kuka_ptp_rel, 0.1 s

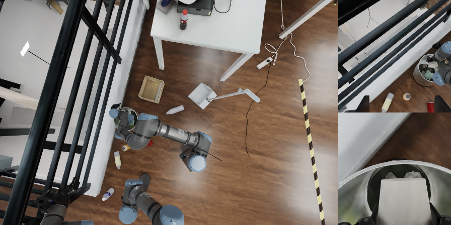R joints -54 -161 -75 -32 88 40, 674 35 267, 5 0 -100, -8 -100 0, 64. L joints -44 -53 -110 -87 69 42, 374 338 976, 49 0 -87, 0 -100 0, 88. Camera 302 -260 1837, 8 -6 -99, -58 -82 0

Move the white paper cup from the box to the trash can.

R: PTP_REL {A1 0.00, A2 -0.37, A3 0.22, A4 0.15, A5 0.00, A6 0.00}
R: GRIP(23.6)
